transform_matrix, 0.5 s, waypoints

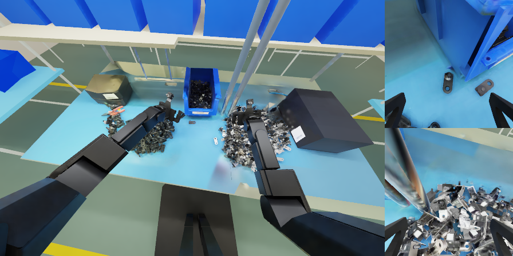R 607 -276 108, 84 -10 -53, -1 -98 17, 100. L 627 122 110, 63 -45 -63, -55 -83 4, 99. Base. Camera 217 26 619, 50 0 -87, -1 -100 0
right matrix: 0.541 -0.013 0.841 0.607 0.138 -0.985 -0.104 -0.276 0.829 0.172 -0.531 0.108; gripper: 0.100
left matrix: 0.545 -0.551 0.632 0.627 -0.324 -0.834 -0.447 0.122 0.773 0.039 -0.633 0.110; gripper: 0.099
base: 0.000 0.000 0.000

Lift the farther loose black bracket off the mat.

right matrix: 0.542 -0.013 0.840 0.607 0.138 -0.985 -0.104 -0.276 0.829 0.172 -0.532 0.108; gripper: 0.099
left matrix: 0.589 -0.607 0.534 0.612 -0.398 -0.793 -0.462 0.132 0.703 0.059 -0.708 0.087
